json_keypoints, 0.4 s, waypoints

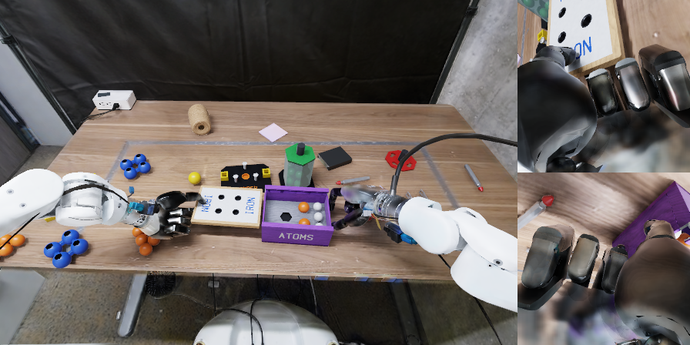R 423 -160 46, 3 34 -94, -99 11 0, 39, tips -24 -136 242, -22 -187 243, -3 -138 146, 20 -138 142, 36 -148 131. L 451 173 64, 34 -93 -12, -4 12 -99, 8, tips -25 158 224, -27 174 225, -6 148 137, 11 154 131, 27 162 117. Camera 30 23 631, 68 1 -73, 1 -100 -1
{"right": {"points": [419.3, -200.5, 158.7, 452.7, -162.8, 45.8, 394.1, -156.3, 46.1], "thumb": [-24.2, -135.8, 241.8], "index": [-22.3, -187.4, 242.6], "middle": [-3.0, -138.4, 145.9], "ring": [20.1, -137.6, 141.8], "little": [36.1, -147.8, 130.5]}, "left": {"points": [411.1, 284.7, 79.0, 450.8, 174.3, 50.3, 452.0, 171.0, 77.9], "thumb": [-24.6, 158.3, 223.7], "index": [-27.3, 173.6, 224.6], "middle": [-6.0, 148.2, 136.8], "ring": [10.7, 154.4, 130.5], "little": [27.2, 162.1, 117.4]}}

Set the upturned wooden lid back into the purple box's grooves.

{"right": {"points": [419.4, -200.7, 158.6, 454.6, -163.3, 45.7, 392.5, -156.4, 45.9], "thumb": [-24.1, -136.1, 241.7], "index": [-22.2, -187.0, 242.5]}, "left": {"points": [411.7, 272.6, 80.6, 451.5, 161.5, 56.8, 452.2, 159.3, 76.7], "thumb": [-24.8, 157.8, 223.9], "index": [-27.2, 173.5, 224.6]}}
